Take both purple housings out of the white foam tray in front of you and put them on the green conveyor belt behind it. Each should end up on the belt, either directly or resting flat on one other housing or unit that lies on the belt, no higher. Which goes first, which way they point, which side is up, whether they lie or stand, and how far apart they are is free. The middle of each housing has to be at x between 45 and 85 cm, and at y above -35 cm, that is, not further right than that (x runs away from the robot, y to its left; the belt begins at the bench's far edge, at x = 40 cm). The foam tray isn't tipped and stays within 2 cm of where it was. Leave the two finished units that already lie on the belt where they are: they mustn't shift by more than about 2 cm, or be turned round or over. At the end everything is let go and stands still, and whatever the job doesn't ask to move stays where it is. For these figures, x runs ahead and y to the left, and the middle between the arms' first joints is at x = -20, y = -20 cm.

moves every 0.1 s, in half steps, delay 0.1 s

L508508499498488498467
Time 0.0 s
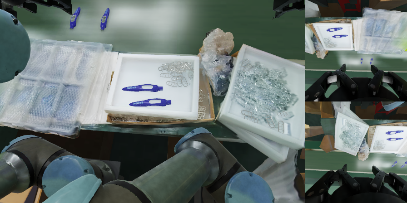C565 R576582341507588548401502510087 L436585356508587549401502512088

L516516496493478495467
L536538494489464491468
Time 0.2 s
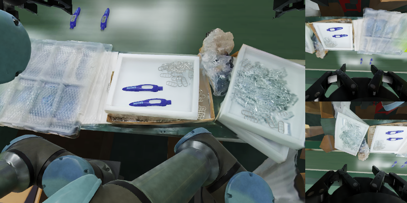C565 R576582341507588548401502510087 L437585356506587548400503508079

L549552491487458491483
L567572489485450489500
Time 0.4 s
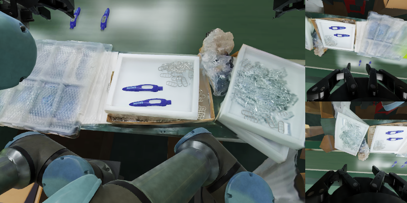C565 R576582341507588548401502510087 L440589356504589546400506496056

L575580487485446489500
L579590486483440486500
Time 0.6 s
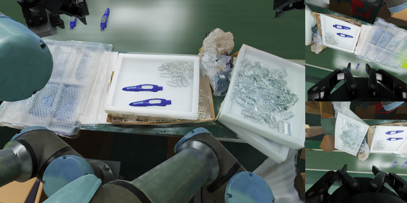C565 R576582341507588548401502510087 L446595355499591542403509479055

L579590486483436486500
L575592489483434486500
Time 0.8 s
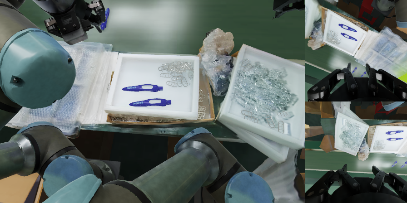C565 R576582341507588548401502510087 L453603353496593536409511460055

L575592487481432486500
L571596487481432486500
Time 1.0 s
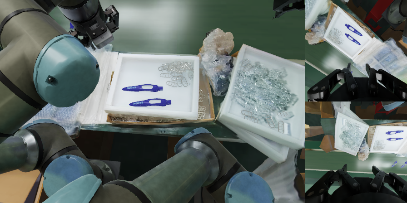C565 R576582341507588548401502510087 L460612352493595530420513441055

L569596487481432486500
L565600490483436486500
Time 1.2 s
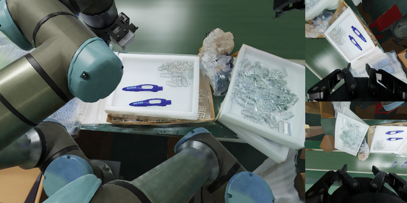C565 R576582341507588548401502510087 L466620351492597522435512425055

L563600490483436486500
L557606490483442486500
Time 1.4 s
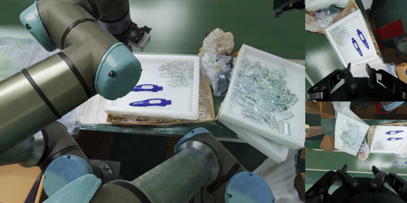C565 R576582341507588548401502510087 L472629350493599515453510412055

L551608489485444487500
L535600492487452489500
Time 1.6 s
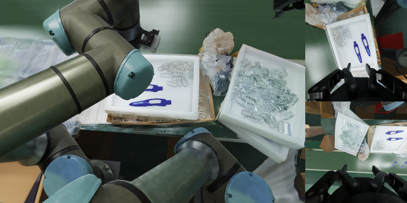C565 R576582341507588548401502510087 L477639349495600508471506405055

L525590493489456491500
L512564499491472493500
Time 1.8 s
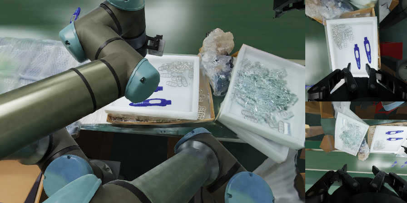C565 R576582341507588548401502510087 L481648348497600504486503401055

L506546497494480497500
L500520500498492498500
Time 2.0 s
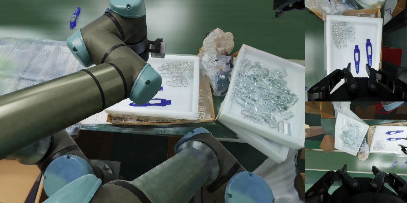C565 R576582341507588548401502510087 L482654348499600501495501400055

L500510500
hold
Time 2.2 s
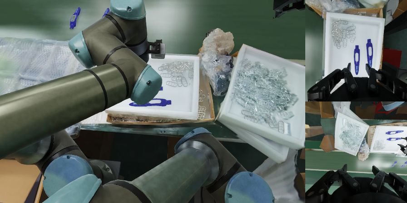C565 R576582341507588548401502510087 L482656348499600500497500400055

hold
hold
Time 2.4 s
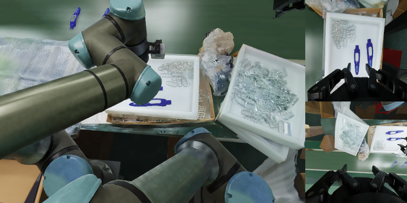C565 R576582341507588548401502510087 L482656348500600500497500400055

hold
L502518502
L504536504
L502568504
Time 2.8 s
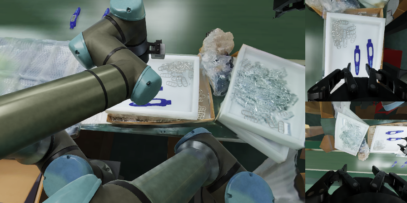C565 R576582341507588548401502510087 L482656348500600500497500400055

L502586502
L500580500
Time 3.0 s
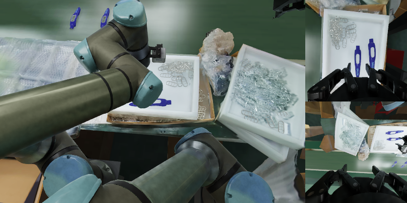C565 R576582341507588548401502510087 L482664349500600501497501400055

L500558500
L500532500
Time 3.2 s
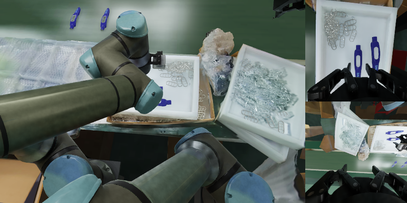C565 R576582341507588548401502510087 L482671349500600500497500400055

L500524498
L500510498
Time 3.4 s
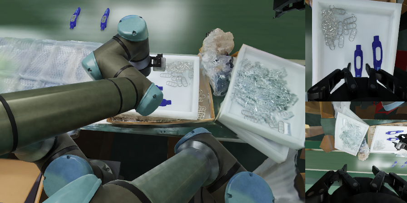C565 R576582341507588548401502510087 L482674349500600500497500400055

L500506500
hold
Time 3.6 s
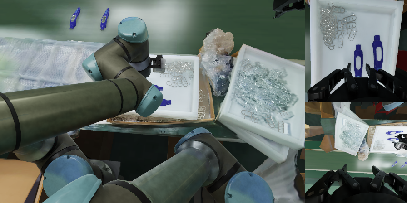C565 R576582341507588548401502510087 L482675349500600500497500400055

hold
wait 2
L502498500500500500460
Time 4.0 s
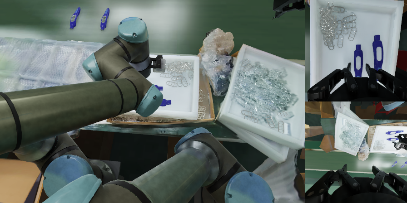C565 R576582341507588548401502510087 L482675349500600500497500400055

L500500500500500500460
L500500500500500500460
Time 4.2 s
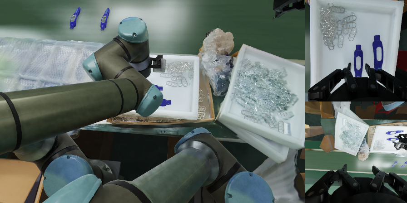C565 R576582341507588548401502510087 L482675349500600500497500400045

L500500500500500500463
L500500500500500500470
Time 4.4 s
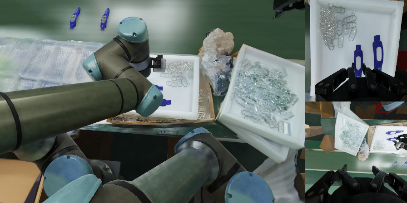C565 R576582341507588548401502510087 L482675349500600500497500400030

L500500498500500500470
L500484498500500500470
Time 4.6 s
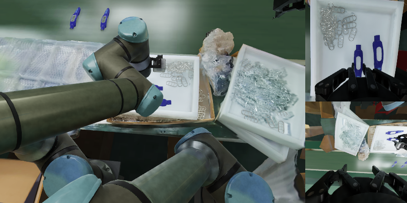C565 R576582341507588548401502510087 L482675349500600500497500400030

L500466500
L503434526
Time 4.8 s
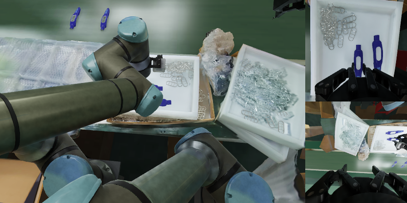C565 R576582341507588548401502510087 L482673349500600500497500400030

L505414552
L510422600
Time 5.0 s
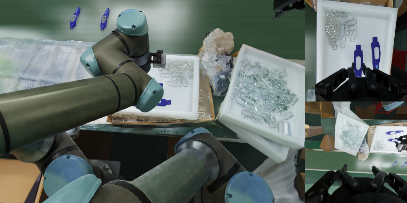C565 R576582341507588548401502510087 L483667351500600500497500400030

L513448627
L513478649
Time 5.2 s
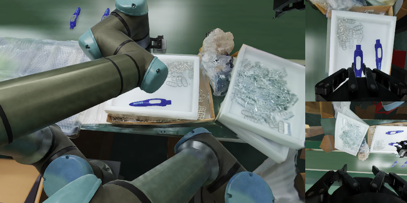C565 R576582341507588548401502510087 L483661357500600500497500400030

L513490649
L513498649
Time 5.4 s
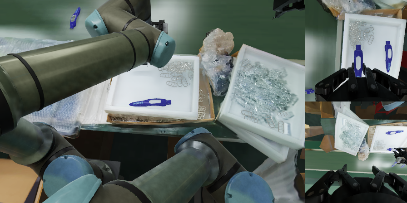C565 R576582341507588548401502510087 L485658374500600500497500400030

L513500651
L513502651
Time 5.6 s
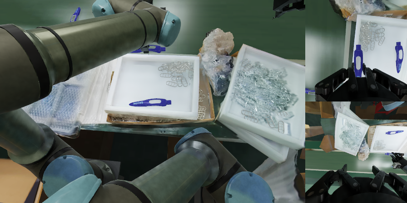C565 R576582341507588548401502510087 L486658388500600500497500400030

L513504651
L513512649
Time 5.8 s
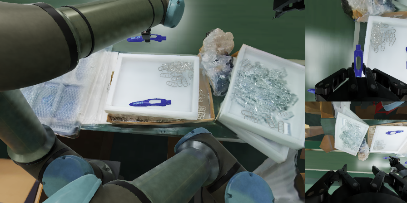C565 R576582341507588548401502510087 L488658402500600500497500400030

L513518649
L512538645
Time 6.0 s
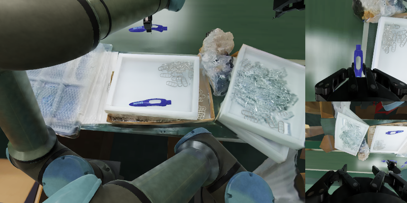C565 R576582341507588548401502510087 L489659416500600500497500400030

L512552642
L510584622
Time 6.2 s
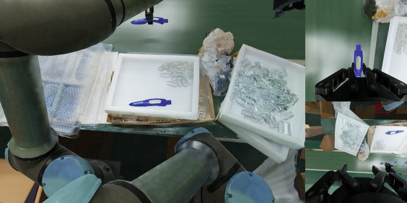C565 R576582341507588548401502510087 L490662429500600501497501400030

L508604604
L505614566
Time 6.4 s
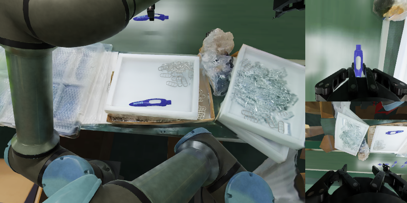C565 R576582341507588548401502510087 L492670440500600500497500400030

L502606542
L499580514
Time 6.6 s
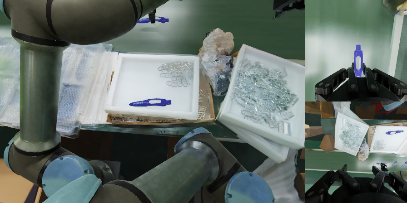C565 R576582341507588548401502510087 L492680446500600500497500400030

L499558506
L498532500
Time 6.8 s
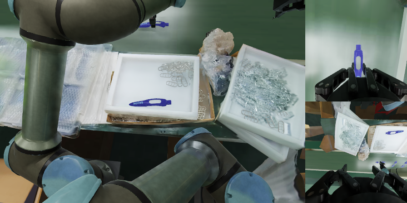C565 R576582341507588548401502510087 L492687448500600500497500400030

L498526500
L498514500
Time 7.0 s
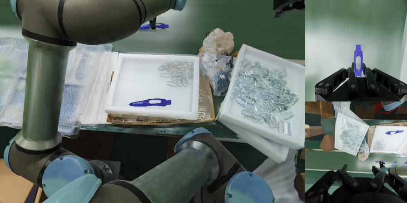C565 R576582341507588548401502510087 L492690448500600500497500400030

L498508500
hold
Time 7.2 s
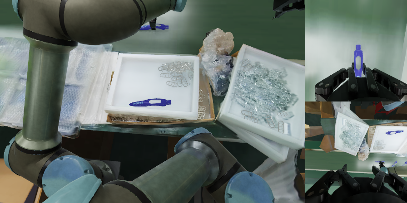C565 R576582341507588548401502510087 L492691448500600500497500400030

hold
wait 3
L500500500498500500514
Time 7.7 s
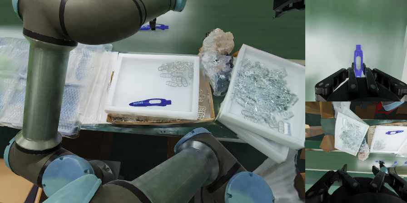C565 R576582341507588548401502510087 L492691448500600500497500400030

L500500500498500500514
L500500500500500500514
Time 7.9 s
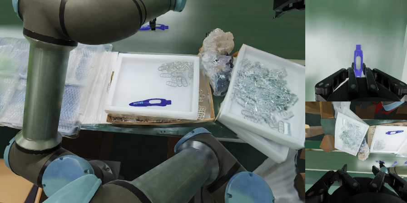C565 R576582341507588548401502510087 L492691448500600500497500400033

L500498500502500500508
hold
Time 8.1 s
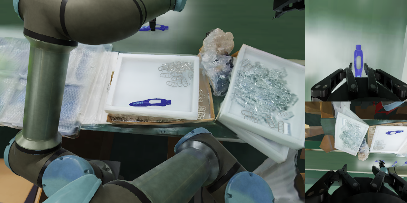C565 R576582341507588548401502510087 L492691448500600500497500400044

L502496502
hold
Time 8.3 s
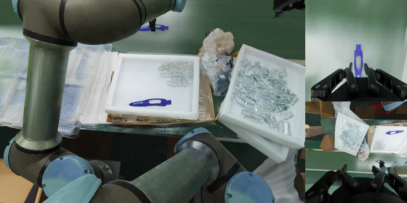C565 R576582341507588548401502510087 L492691448500600500497500400044

hold
hold
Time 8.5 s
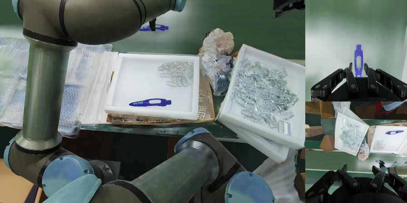C565 R576582341507588548401502510087 L492691448500600500497500400044

hold
L500486498
L500470498
L499428494
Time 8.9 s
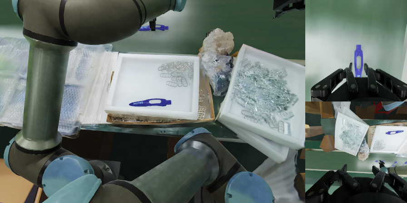C565 R576582341507588548401502510087 L492690448500600500497500400044

L501398492
L501376466
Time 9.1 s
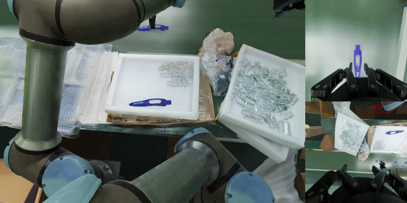C565 R576582341507588548401502510087 L492684447500600500497500400044

L502376441
L503394405
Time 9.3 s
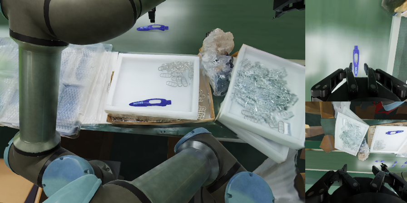C565 R576582341507588548401502510087 L492675446500600500497500400044

L503414387
L501442367
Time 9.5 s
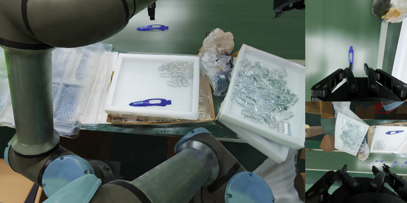C565 R576582341507588548401502510087 L492663435500600500497500400044

L501454363500498500500
L502472359
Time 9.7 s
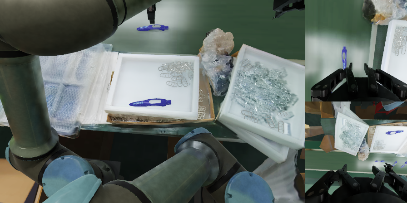C565 R576582341507588548401502510087 L492658423500600500498500400044

L504478357
L504488357500498500500
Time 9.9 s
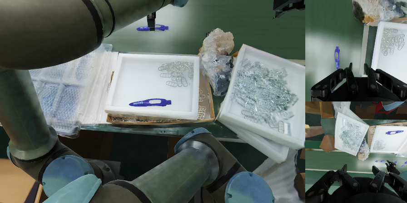C565 R576582341507588548401502510087 L492655410500600500498500400044

L502494355
L502498357500496500500
